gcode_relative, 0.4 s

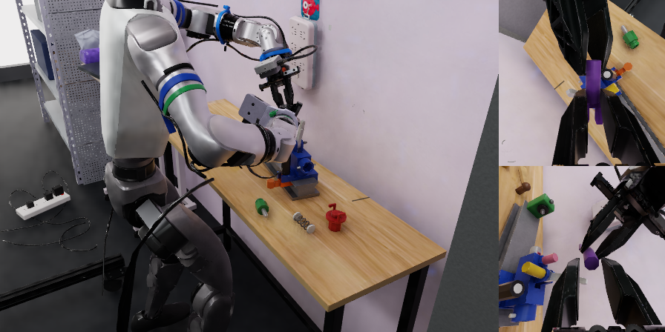R 282 -29 210, 43 89 -15, 41 -5 91, 22. L 298 0 209, 2 -63 -78, -76 49 -42, 12. Camera -87 -875 585, 28 83 -48, 95 -32 0

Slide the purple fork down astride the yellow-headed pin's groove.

T1 G91 G1 X0.1 Y-0.2 Z0.1 A0.1 B-0.1 C0.1 S0.0
T2 G91 G1 X-0.1 Y0.4 Z-0.1 A0.0 B0.0 C0.0 S0.0
